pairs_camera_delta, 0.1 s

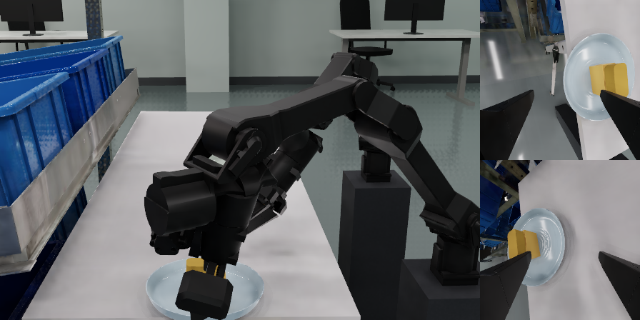R 1 116 976, -60 80 -8, 17 23 96, 86. L -49 175 771, -24 78 57, 13 -56 82, 86. Camera 472, 0 -95 -30

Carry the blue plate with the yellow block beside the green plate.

R: position x=-3 y=+4 z=-1 rotation rx=+0.0 ry=+0.0 rz=+0.1 grip=-40 | L: position x=-1 y=+4 z=+2 rotation rx=+0.0 ry=+0.0 rz=-0.1 grip=-40
